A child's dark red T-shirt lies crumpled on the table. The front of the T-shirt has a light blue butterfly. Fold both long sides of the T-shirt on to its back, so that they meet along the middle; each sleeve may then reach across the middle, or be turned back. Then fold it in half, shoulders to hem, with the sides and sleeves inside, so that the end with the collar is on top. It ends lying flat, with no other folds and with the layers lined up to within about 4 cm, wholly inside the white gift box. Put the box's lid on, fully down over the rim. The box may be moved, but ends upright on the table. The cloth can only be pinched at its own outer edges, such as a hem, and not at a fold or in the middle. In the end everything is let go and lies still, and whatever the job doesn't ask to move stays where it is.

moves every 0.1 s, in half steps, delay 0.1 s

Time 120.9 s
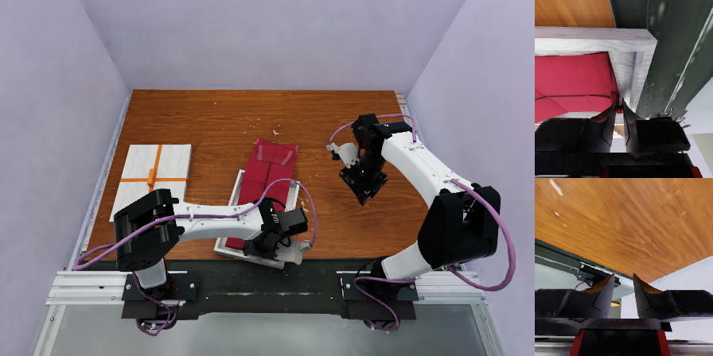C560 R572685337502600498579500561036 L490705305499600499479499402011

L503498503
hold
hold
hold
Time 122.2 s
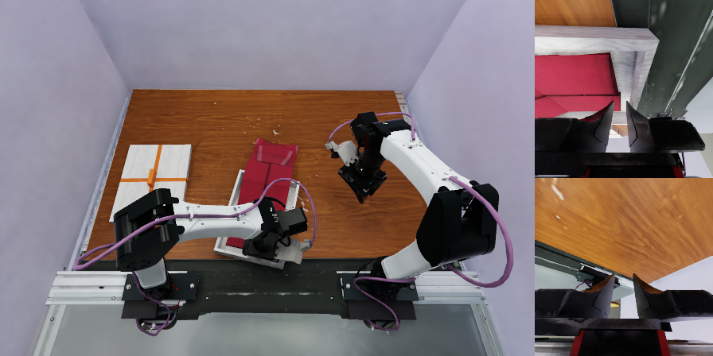C560 R569685341501600500577499563036 L490705305499600499479499402024

R437506576515464503500 L502444501
R437504576515462503500 L492436510501492498500
R436504576517462502500 L480436519501484498500
R436502578515462503500 L467442524500478500500
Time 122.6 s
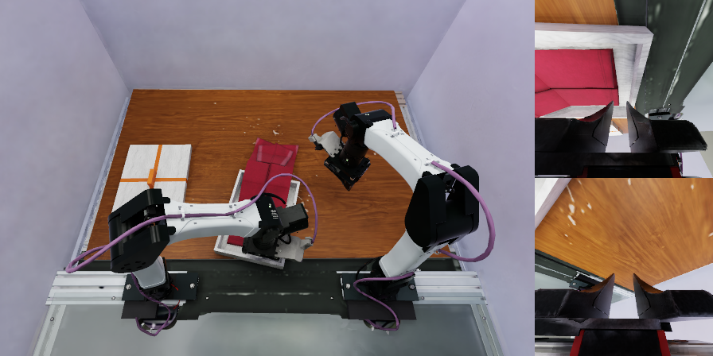C560 R561686353499600506566496575036 L489699306500600500481500402024

R436504578517462502500 L453456529500472502500
R435502581515460503500 L452468532500470502500
R436504576515460503500 L448478533500468502500
R434502577515460503500 L442486534500466502500
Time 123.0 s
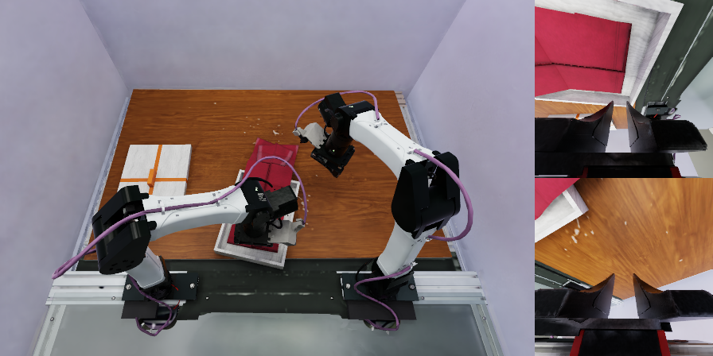C560 R552686365497599513553491584036 L483693312501600500497500400024

R434504577517460502500 L438492533499466502500
R433502575515460503500 L435494529499468504500
R429502576517458502500 L437492531499468504500
R427502576515458503500 L439494530499468504500
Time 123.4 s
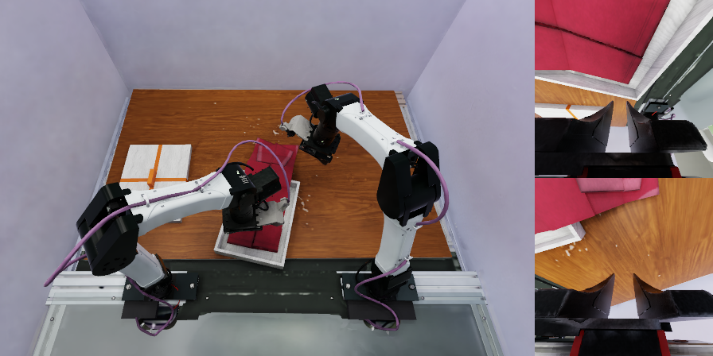C560 R544687377493598519539485591036 L474692318501600500516500401024

R426502572515458503500 L441494530499468504500
R424502573515458503500 L437494531499466504500
R424504571513458505500 L435494531499466504500
R427504566513460505500 L439494528499468504500
